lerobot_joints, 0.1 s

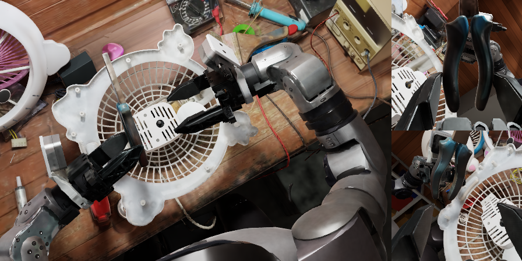R joints -29 -38 7 0 40 51 72, 247 -51 181, -1 98 -22, 83 -12 -55, 71. L joints -4 29 1 -17 -67 48 -42, 226 30 183, 33 -94 8, -64 -16 75, 55. Camera 67 -11 778, 23 -9 -97, -36 -93 0
{"right_j1.pos": -29.5, "right_j2.pos": -37.6, "right_j3.pos": 6.9, "right_j4.pos": -0.1, "right_j5.pos": 39.7, "right_j6.pos": 51.5, "right_j7.pos": 71.9, "right_grip.pos": 87, "left_j1.pos": -4.1, "left_j2.pos": 29.1, "left_j3.pos": 1.2, "left_j4.pos": -17.1, "left_j5.pos": -67.3, "left_j6.pos": 47.8, "left_j7.pos": -41.6, "left_grip.pos": 68}

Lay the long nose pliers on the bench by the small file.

{"right_j1.pos": -28.0, "right_j2.pos": -36.7, "right_j3.pos": 4.0, "right_j4.pos": 0.4, "right_j5.pos": 43.6, "right_j6.pos": 54.0, "right_j7.pos": 72.1, "right_grip.pos": 85, "left_j1.pos": -4.9, "left_j2.pos": 25.8, "left_j3.pos": -2.9, "left_j4.pos": -15.2, "left_j5.pos": -63.9, "left_j6.pos": 43.6, "left_j7.pos": -46.6, "left_grip.pos": 49}
